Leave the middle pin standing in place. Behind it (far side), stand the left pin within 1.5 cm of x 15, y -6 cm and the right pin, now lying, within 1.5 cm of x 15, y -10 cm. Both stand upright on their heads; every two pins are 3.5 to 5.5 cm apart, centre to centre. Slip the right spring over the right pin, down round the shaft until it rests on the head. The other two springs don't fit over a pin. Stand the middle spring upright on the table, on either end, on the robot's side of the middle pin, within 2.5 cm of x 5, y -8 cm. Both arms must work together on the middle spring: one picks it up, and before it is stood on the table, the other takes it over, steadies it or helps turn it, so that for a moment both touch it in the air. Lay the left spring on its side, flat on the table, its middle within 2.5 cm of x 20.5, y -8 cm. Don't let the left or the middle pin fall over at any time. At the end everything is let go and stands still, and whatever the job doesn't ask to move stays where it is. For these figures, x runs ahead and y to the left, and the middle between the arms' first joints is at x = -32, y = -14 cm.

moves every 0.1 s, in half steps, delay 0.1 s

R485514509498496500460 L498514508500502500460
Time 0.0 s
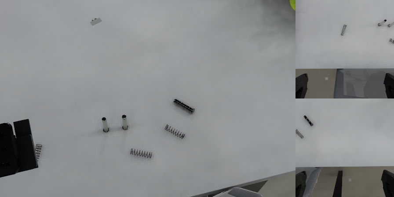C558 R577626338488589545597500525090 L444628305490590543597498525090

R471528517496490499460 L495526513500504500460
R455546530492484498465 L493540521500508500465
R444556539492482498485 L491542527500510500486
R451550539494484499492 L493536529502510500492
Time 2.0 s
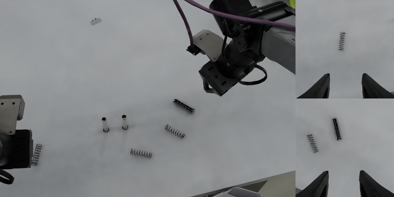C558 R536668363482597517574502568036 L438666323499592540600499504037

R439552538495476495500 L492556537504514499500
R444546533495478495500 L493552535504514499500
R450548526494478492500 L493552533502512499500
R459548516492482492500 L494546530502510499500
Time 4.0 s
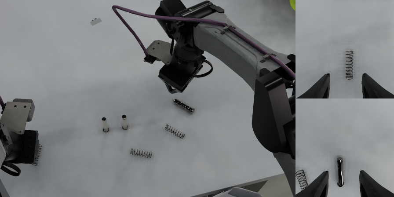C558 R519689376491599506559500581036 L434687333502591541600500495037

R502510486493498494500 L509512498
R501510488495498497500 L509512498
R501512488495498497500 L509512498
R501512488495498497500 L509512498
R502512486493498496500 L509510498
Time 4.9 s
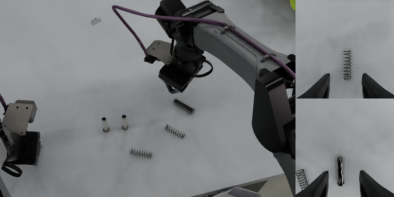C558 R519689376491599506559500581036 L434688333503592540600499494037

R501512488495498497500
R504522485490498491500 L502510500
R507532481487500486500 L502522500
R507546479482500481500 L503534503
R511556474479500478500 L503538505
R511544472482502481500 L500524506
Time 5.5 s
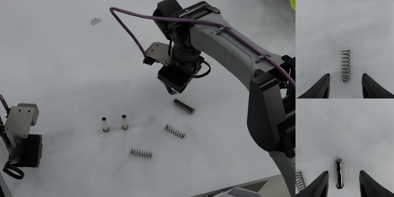C558 R519692376494600504559500581036 L435692333504592539600498493037

R514540470482502481500 L498520510
R513532474484502481500 L497516512
R510532478486502484500 L498520510
R512534476486502484500 L499522506
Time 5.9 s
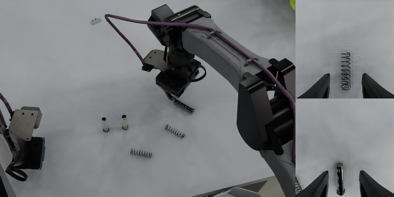C558 R519697375500600499559500581036 L435696334504592539600498493037

R513532472486502484500 L499518506
R510526478487502486500 L499516506
R509520480488500489500 L499510506
R509520480488500489500 L499512506
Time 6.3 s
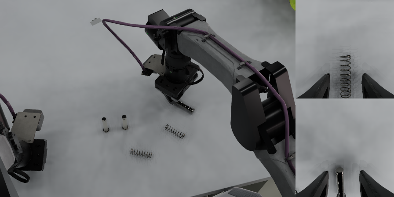C558 R520700375504600497559500580036 L435699334504592539600499493037

R510522478488500489500 L499512506
R509520480488500489500 L499510504
R508516477490500489500 L500506502
R508512477490500491500
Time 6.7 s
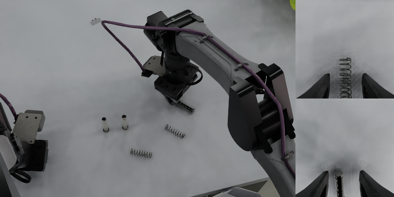C558 R520702375506600495559500580036 L435701335504592540600499492037

R508510477490500491500
R508510477490500491500
R507510479492502492500
R509512480492502492500
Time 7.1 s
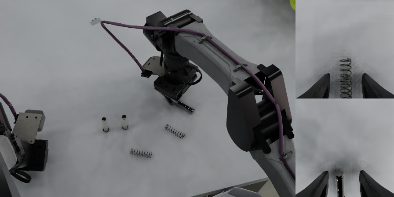C558 R520701375506600495559500580036 L435701335504591540600499492037

R507514479492500492500
R507514479491500494500
R507514479491500494500
R507514479491500494500
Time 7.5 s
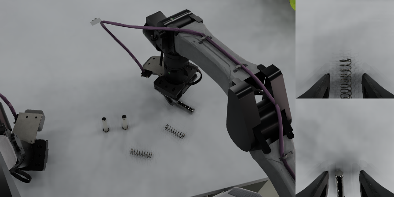C558 R520701374507600495560500580036 L435701335504591540600499493037

R507512479491500494500
R507512481491500494500
R507510481491500494500
R506510483491500494500
R506510483493500494500
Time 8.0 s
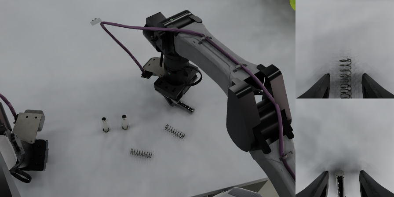C558 R520702374507600494560500580036 L435701335504591540600499493037

R506510485493500494500
R506508485493500494500
R505508487495500495500
R503508486495500495500
R504508485495500495500
R503508486495500497500
R505508487495500497500
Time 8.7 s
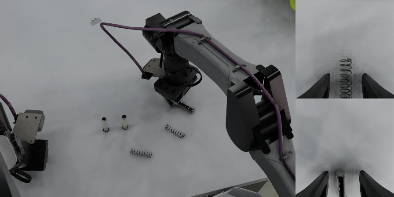C558 R520702373508599493560501580036 L435701335504592540600499493037

R504504491
R504502491
R504500493
R502500492
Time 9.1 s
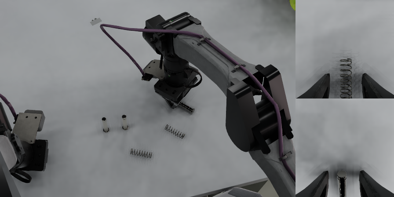C558 R520703373508599493559501580036 L435701335504592540600499493037

R502502492
R502500492
R502500492
R502500492
R502500492
R502502492
R502500492497500497464 L500500500500500500463
R502500492497500497464 L500500500500500500463
R502500492497500497485 L500500500500500500485
R502502492497500497491 L500500500500500500487
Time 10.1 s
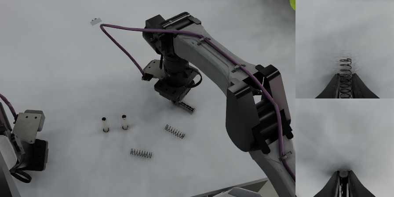C558 R521703373508599493559501580009 L435701335504592540600499493014

R502502492497500497491 L500500500500500500487
R501504494497500497491 L500500500500500500487
R503500495498500500491 L500484500
R503496497500500502491 L500468500
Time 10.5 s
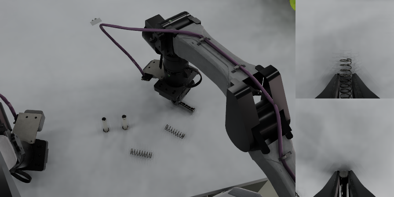C558 R520702373509599492559501580010 L435701335504592540600499493014

R503490495503500505491 L505440505
R500478498506500510491 L510410511
R500476498506500508491 L507412514
R497468505509500513491 L514402526508500502490
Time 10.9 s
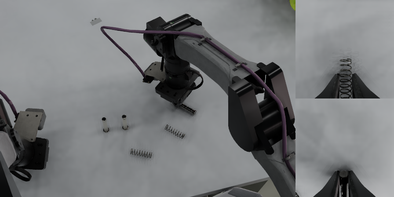C558 R522703371509599492559501580010 L437695335505592538600498492014

R494460509511500515491 L524406529
R493456511512500518491 L527412530
R488448514515500520491 L539416541
R488442515517500521491 L544422546
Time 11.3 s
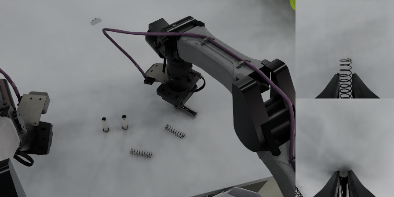C558 R522702370506600494559501580010 L441687340505592539600498491014

R489440518517498523491 L549430550
R489442520519498523491 L552444555
R491446518519498523491 L553462557502496500490
R492450516519498523491 L555480558
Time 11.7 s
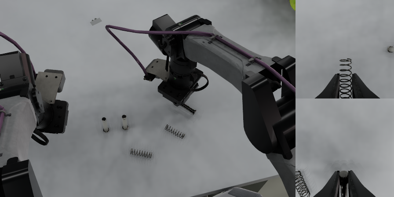C558 R521697369499600499559501581010 L451678350505591541599499489014

R491454518515498520491 L536492538496494499490
R489454520517496523491 L535490540498494500490
R489456518518494525491 L539486547500494500490
R491456512518494525491 L548482562502494500490
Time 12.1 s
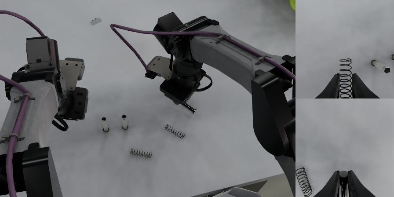C558 R520696369494600502559502581010 L459679355506592539599499489014

R490454516517496523491 L539484547
R484452521520494526491 L542486544
R483454518524492529491 L542488546
R486456513522492528491 L541488556502494500490
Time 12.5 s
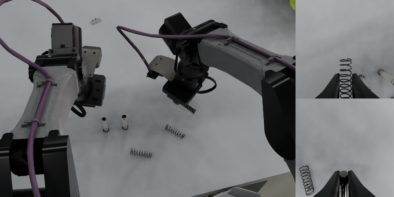C558 R520694368487599506557503582010 L468679363506592539599498488014

R483448516526490534491 L549502558
R478442521529490538491 L553514553
R480448520526492534491 L533514539
R478444523527490538491 L525530533
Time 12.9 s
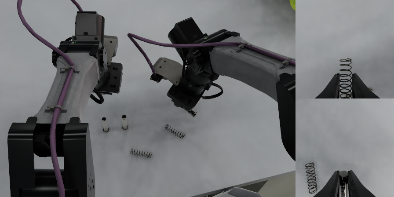C558 R520693366477597511554504584010 L477681372506592540599498488014

R474444522531488541491 L519540532
R479448517526490536491 L512530532
R477440519529488538491 L508538533506496501490
R472434522532488543491 L512540534508498502490
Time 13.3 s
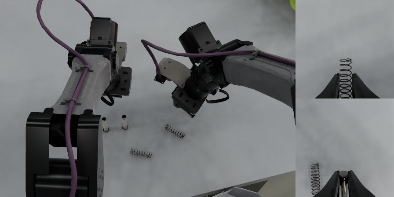C558 R518690365464592517551504586010 L480691374506593536599498489014

R474434514533486548491 L508538533510498501490
R473430516534484552491 L503542528508498500490
R470426519536484553491 L499534520508498500490
R468424519536484553491 L496526515506498501490
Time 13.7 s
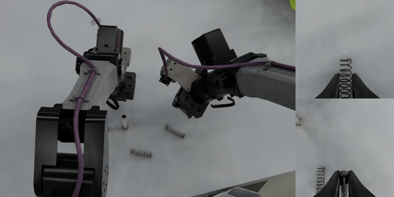C558 R518689364450584521547506588010 L482698377506593537599498489014

R469422517536484553491 L495516511506498501490
R469422515536484553491 L495508511
R471422515537484551491 L496502509
R473422516537486549491 L496500509
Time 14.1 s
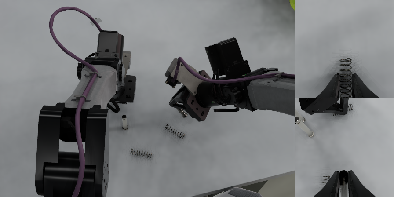C558 R515686363434571525542507591010 L482701377506592538599499489014

R475422516538486547491 L496500507
R478422515536488544491 L496500507
R480422515536488544491 L497500505502498500517
R482426514535488542491 L497498505502498500517
